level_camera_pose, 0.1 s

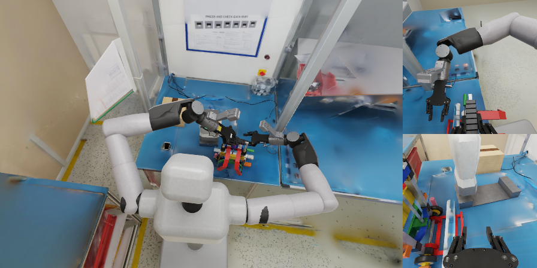R 256 1069 627, -83 47 30, 34 0 94, 38. L 173 891 511, 76 63 -15, -22 3 -97, 22. Camera 1173, 1 85 52, 100 -1 0
R564767407417547530534500594038 L543723378576563485478503403022

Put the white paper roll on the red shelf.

R570766407417539540543499590038 L543723378576563485478503403000
